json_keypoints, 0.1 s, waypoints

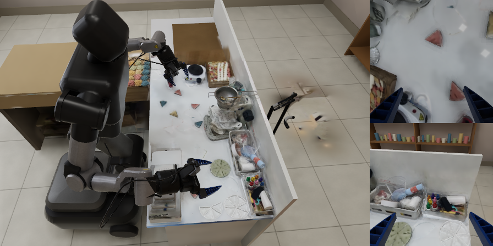R 437 -318 257, 93 26 -27, 27 -96 -1, 102. L 314 359 159, 46 -17 -87, -86 -32 -39, 84. Camera 312 -739 1142, 2 62 -79, 100 -2 0
{"right": {"points": [325.5, -349.1, 288.6, 420.2, -258.7, 257.2, 453.4, -376.4, 256.3]}, "left": {"points": [258.8, 379.7, 264.0, 268.8, 342.2, 139.1, 358.4, 375.7, 179.4]}}

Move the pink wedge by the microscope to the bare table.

{"left": {"points": [320.4, 341.2, 234.0, 309.0, 333.4, 106.2, 396.8, 322.7, 132.3]}}
